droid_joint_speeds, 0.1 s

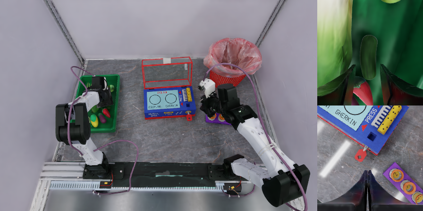R joints 20 60 51 -33 -15 -12, 263 -170 187, 59 49 -64, 63 -78 -1, 0. L joints 5 99 58 -19 -5 -9, 370 338 32, 47 12 -87, 24 -97 0, 39. Camera -159 7 949, 49 3 -87, 1 -100 -3

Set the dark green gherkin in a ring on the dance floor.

[0.00, 0.00, 0.00, 0.00, 0.00, 0.00, 1.00, 0.00, 0.00, 0.02, -0.02, 0.00, 0.00, 0.53]
